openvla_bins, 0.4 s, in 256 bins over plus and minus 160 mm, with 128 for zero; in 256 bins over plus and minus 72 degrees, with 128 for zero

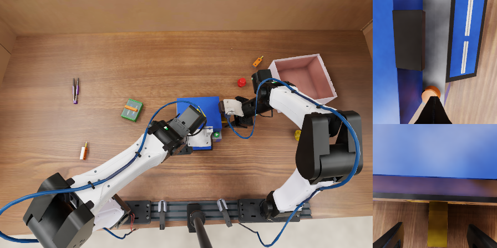R 155 -19 793, -58 29 76, -7 -95 31, 56. L -7 46 718, 15 3 99, 8 100 -4, 0. Camera 787, 0 -31 -95

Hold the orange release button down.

124 121 131 131 127 129 150 127 126 131 128 128 128 0
